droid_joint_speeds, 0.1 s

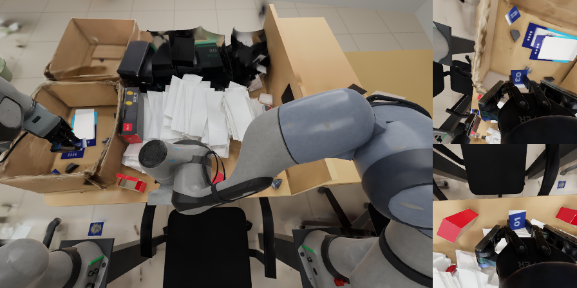R joints 22 38 45 -111 -38 133 90, 270 103 70, 0 0 -100, 2 100 0, 45. L joints 39 -19 -36 -150 -18 131 89, 401 466 186, -4 -3 -100, 95 31 -5, 35. Camera 124 -26 793, 40 -4 -92, -4 -100 3

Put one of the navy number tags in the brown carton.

[0.11, 0.17, -0.14, 0.08, -0.11, 0.08, 0.04, 0.94, 0.13, 0.36, -0.04, -0.08, 0.26, 0.42, -0.19, 1.00]
